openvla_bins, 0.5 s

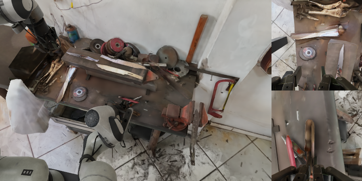R -62 114 1044, 31 3 95, -35 93 9, 6. L -409 -200 909, 13 57 81, 25 -81 53, 44. Camera 957, 0 -54 -84

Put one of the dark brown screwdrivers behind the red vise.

128 128 128 128 128 128 0 128 128 128 128 128 128 128
